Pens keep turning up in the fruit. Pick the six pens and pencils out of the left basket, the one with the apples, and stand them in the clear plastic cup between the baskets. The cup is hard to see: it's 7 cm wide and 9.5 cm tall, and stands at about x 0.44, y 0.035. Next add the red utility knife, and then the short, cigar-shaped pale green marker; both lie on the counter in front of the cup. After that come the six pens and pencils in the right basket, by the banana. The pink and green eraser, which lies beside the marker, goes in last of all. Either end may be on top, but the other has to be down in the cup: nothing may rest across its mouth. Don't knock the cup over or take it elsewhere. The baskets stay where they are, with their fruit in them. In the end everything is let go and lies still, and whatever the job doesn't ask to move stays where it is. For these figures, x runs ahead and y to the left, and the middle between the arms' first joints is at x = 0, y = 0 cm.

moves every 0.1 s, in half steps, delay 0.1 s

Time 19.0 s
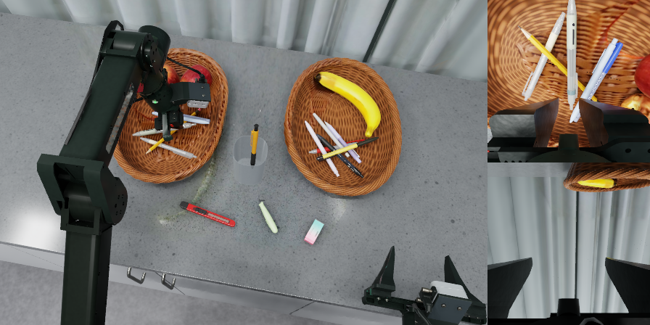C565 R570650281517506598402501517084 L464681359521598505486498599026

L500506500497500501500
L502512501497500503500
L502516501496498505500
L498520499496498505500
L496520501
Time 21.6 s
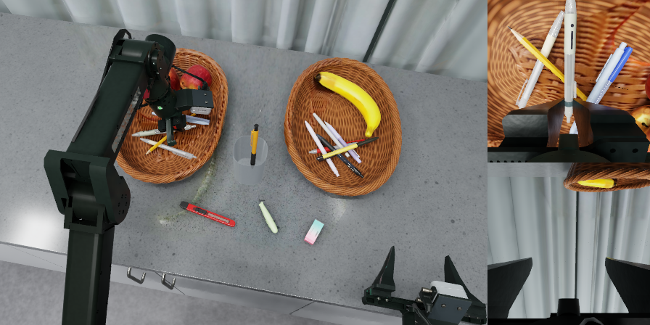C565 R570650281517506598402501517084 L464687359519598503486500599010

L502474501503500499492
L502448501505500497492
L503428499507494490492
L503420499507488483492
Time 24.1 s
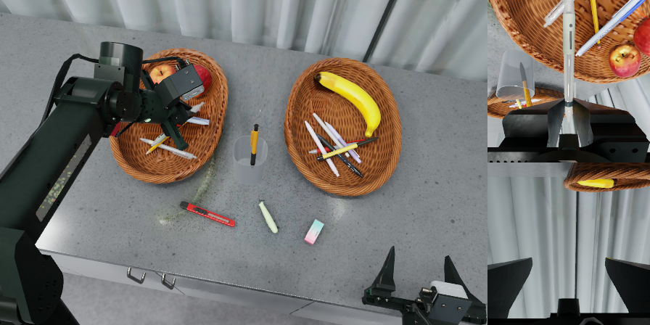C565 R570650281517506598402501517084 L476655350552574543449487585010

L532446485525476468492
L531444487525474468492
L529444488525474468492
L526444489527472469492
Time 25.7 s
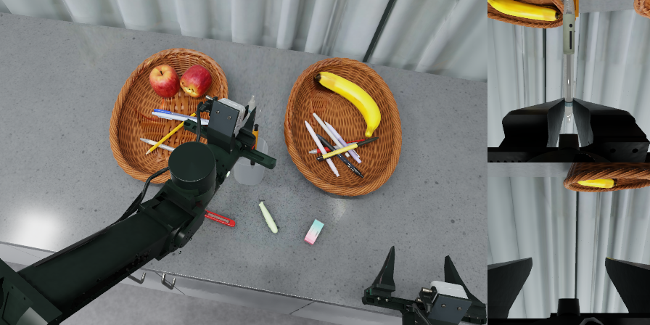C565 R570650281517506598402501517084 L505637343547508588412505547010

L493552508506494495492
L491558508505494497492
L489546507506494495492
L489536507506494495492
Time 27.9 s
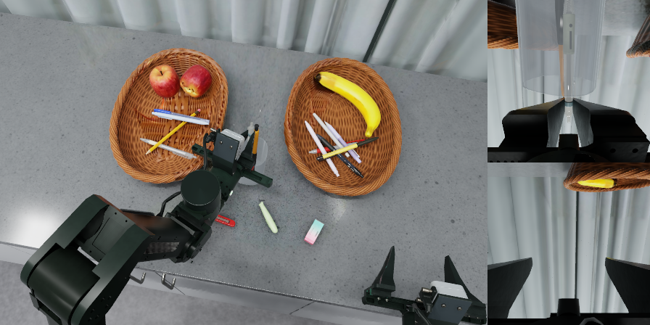C565 R570650281517506598402501517084 L505661344546506589411505546010

L495496503
hold
hold
hold
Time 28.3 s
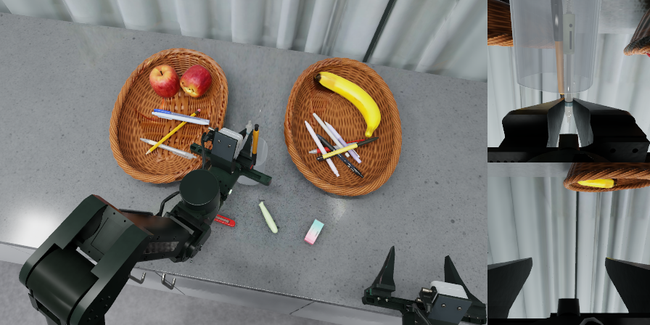C565 R570650281517506598402501517084 L504661345545505589411505545010

hold
L500500500500500500514
L500500500500498500514
L500500500500498500511
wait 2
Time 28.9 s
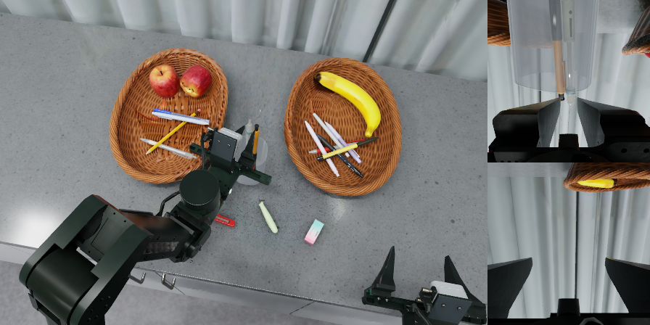C565 R570650281517506598402501517084 L503661345544505590410505544022

hold
hold
L484482472496498499500
L467464446493494496500
L454466460482484490500
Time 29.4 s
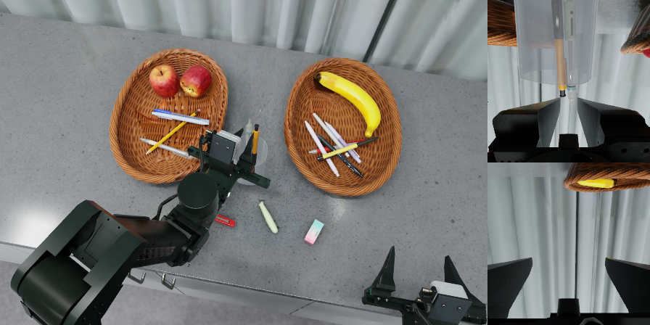C565 R570650281517506598402501517084 L502658341543506590410506543022

L450486486473476487500
L448512511467470485500
L449522524465470485500
L450522532467470485500
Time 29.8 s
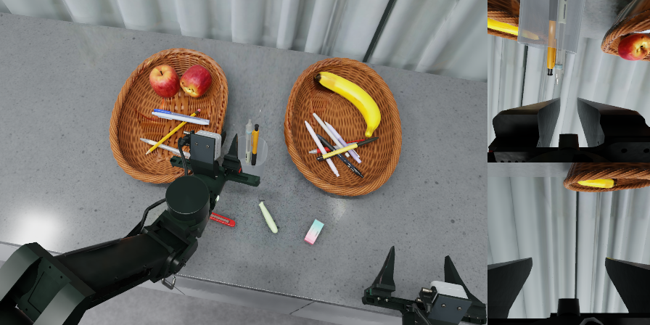C565 R570650281517506598402501517084 L494655339531516594406519528022

L451514535467470483500
L454516534467470483500
L454516532467470483500
L452516531469470484500
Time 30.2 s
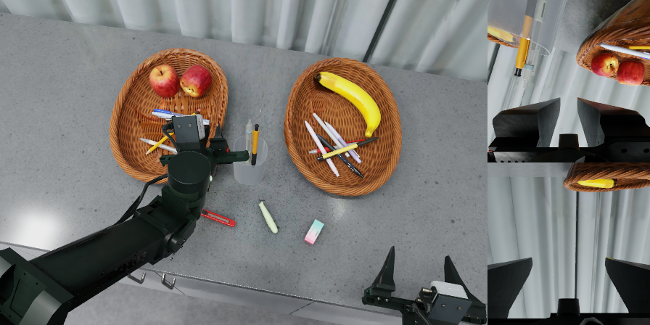C565 R570650281517506598402501517084 L485657345516532593405531506022

L452516531469470484500
L452516531467470483500
L452518531467470485500
L451518529467470485500
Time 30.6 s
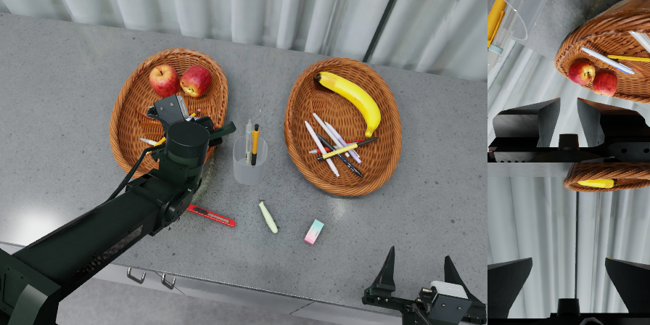C565 R570650281517506598402501517084 L477659352503548588410540482022

L452518527467470485500
L452518527469470484500
L454518525469472484500
L456518526467472483500
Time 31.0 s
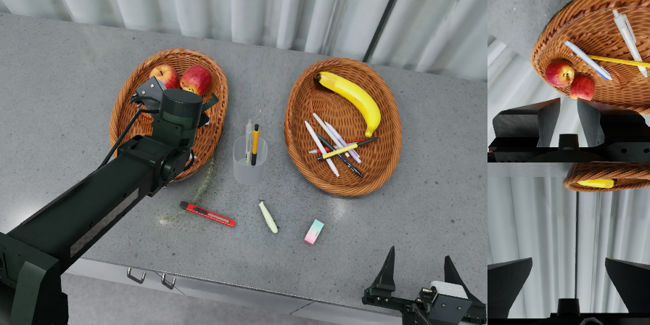C565 R570650281517506598402501517084 L468662358493564577420542458022

L457516524467472483500
L455520522467472483500
L455522522465470485500
L458526520465470485500
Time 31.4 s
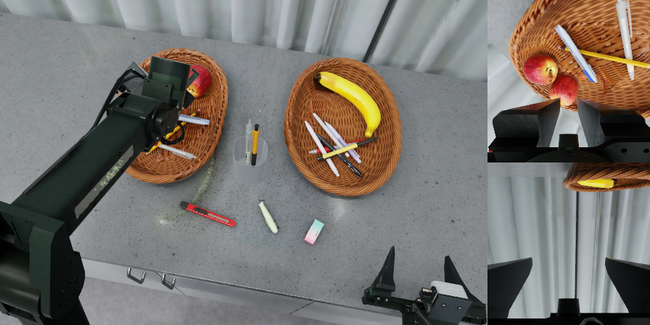C565 R570650281517506598402501517084 L459664365487579560436539434022

L459532517465472485500
L463540511465472485500
L467544511467472485500
L474550504467470485500
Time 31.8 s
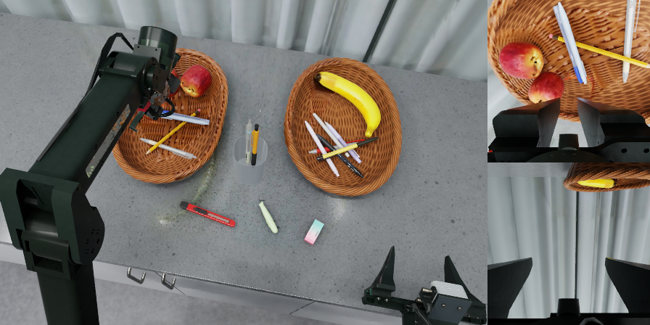C565 R570650281517506598402501517084 L453669369486589543450532419022

L482550498469472486500
L486538491476480490500
L491532489482486492500
L494526492487490494500
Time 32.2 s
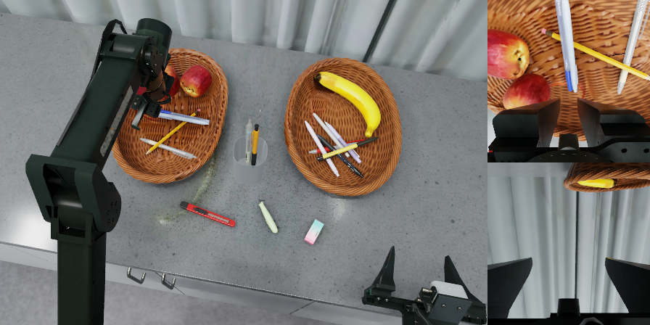C565 R570650281517506598402501517084 L450676371488595527465522409022

L496528492489492496500
L496524492490494497500
L495520494490494497500
L495518496492494498500
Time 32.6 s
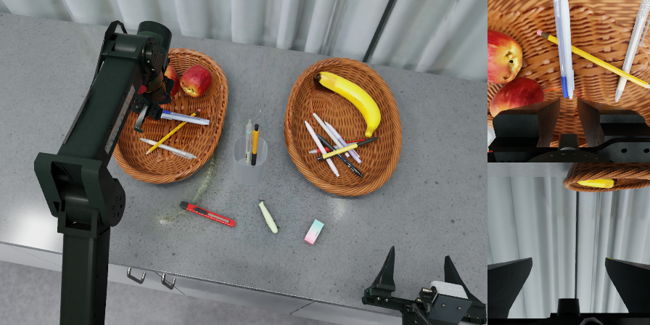C565 R570650281517506598402501517084 L450680370490597522469518407022

L494522494490494499500
L495522494492494500500
L496516492494496500500
L495508494
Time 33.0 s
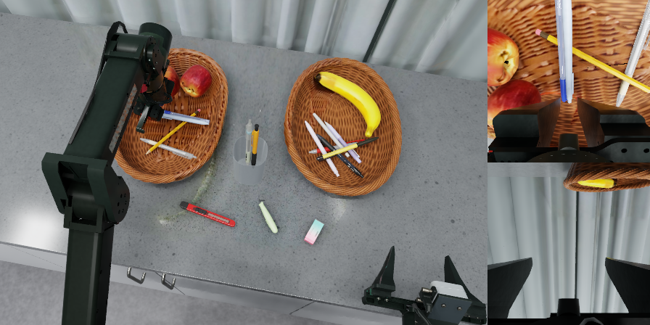C565 R570650281517506598402501517084 L450683371490598519472516405022

L495504494
L495504494
L495504494
L495504494
L495504494
L497504497
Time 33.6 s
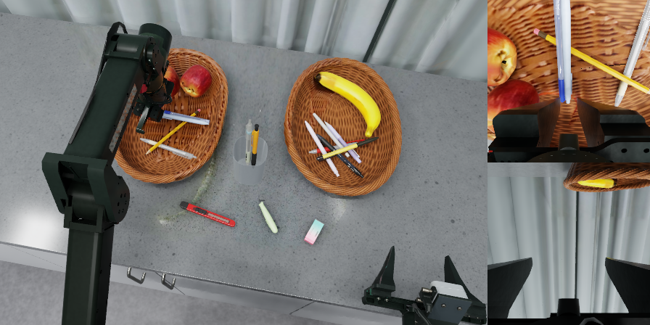C565 R570650281517506598402501517084 L450684370490598518473515405022

hold
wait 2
L500506500498500499500
L500512500
L500514500496500499500
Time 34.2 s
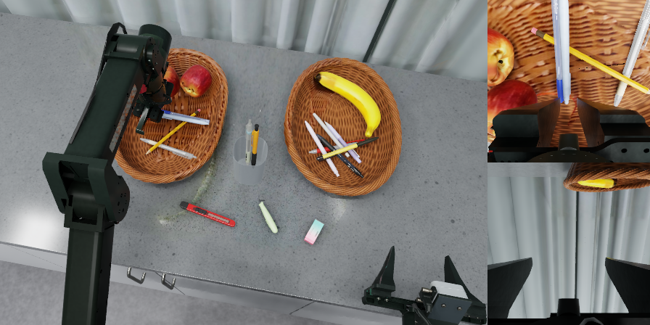C565 R570650281517506598402501517084 L450685370490598517473514405022

L500514500
L500516500
L502514501
L501510503
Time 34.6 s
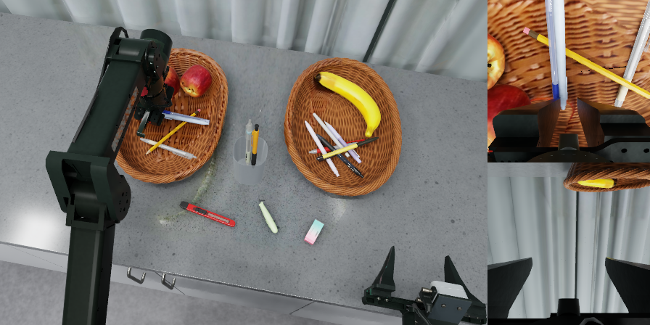C565 R570650281517506598402501517084 L450688370490598515473512404022

L502512501
L502514501
L501506503
hold
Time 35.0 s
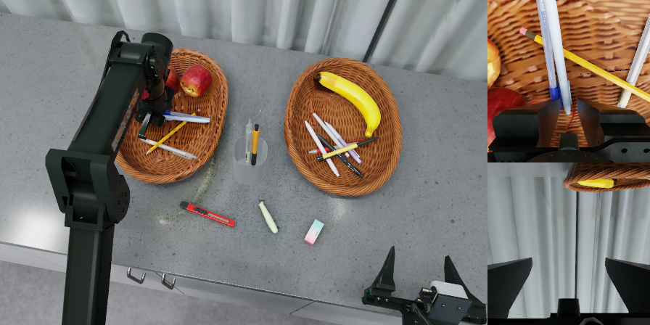C565 R570650281517506598402501517084 L450690370490598515473512404022

hold
hold
hold
L500500500
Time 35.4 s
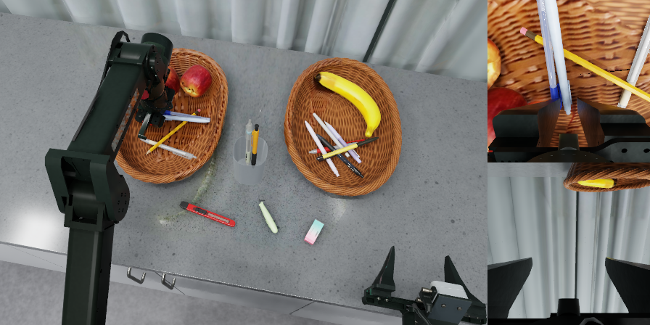C565 R570650281517506598402501517084 L450690370490598516473513405022

hold
hold
hold
L500500500500500500478
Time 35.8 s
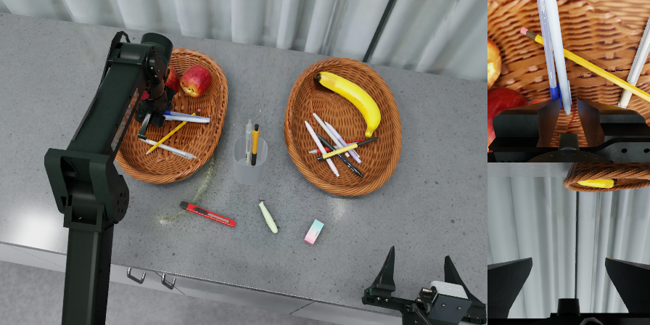C565 R570650281517506598402501517084 L450690370491598516473513405022

L500500500500500500478
L500500500500500500490
L501500498497500501493
L501500498497500501493
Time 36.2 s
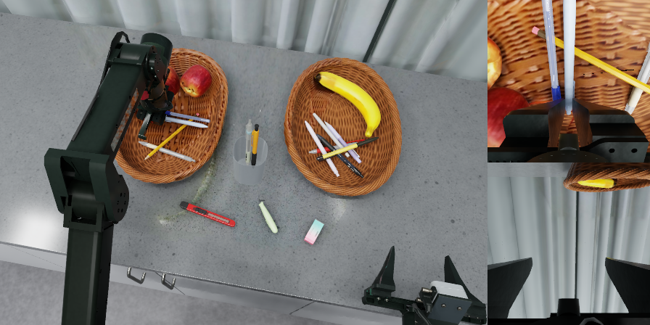C565 R570650281517506598402501517084 L450690370491598516473513405009

L499500497499500502493
L499472497
L499444497504502501493
L500424500511508506493
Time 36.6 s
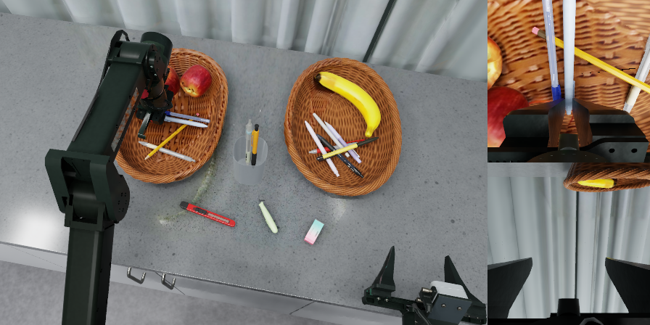C565 R570650281517506598402501517084 L449688369491598515473512404009

L499416502518514510493
L501412504523518514493
L500414508525520514493
L498444508518512510492
